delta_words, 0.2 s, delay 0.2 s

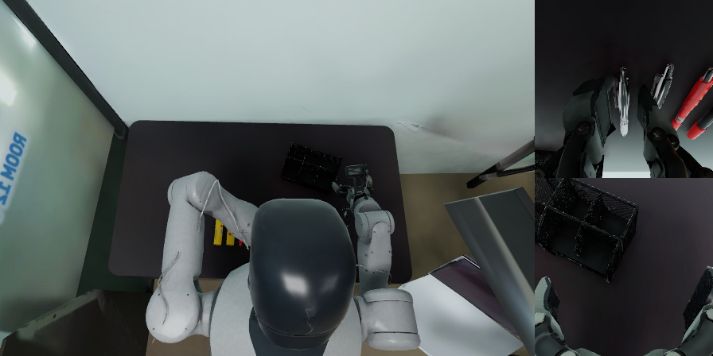R 295 1114 416, -10 59 80, 99 1 12, 121. L -14 1294 239, 1 99 14, -100 0 3, 20. Camera 1310, -1 93 36, 100 1 0

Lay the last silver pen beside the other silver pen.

L left 3 up 39 away 5 ccw 2 close 1
